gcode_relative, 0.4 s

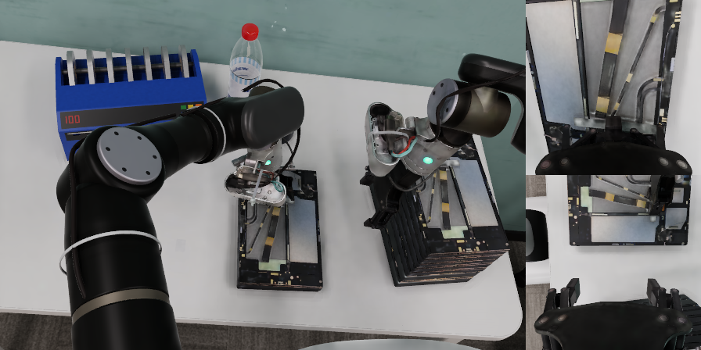R 397 -97 200, 2 20 -98, 100 -8 1, 70. L 484 37 49, -2 -19 -98, 9 98 -20, 0. Camera -4 206 932, 52 -15 -84, -7 -99 13

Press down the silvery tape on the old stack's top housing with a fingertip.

T1 G91 G1 X0.8 Y2.1 Z-13.0 A-0.1 B-0.2 C0.0 S69.6
T2 G91 G1 X-17.5 Y30.7 Z14.6 A-2.0 B-0.1 C11.4 S0.0
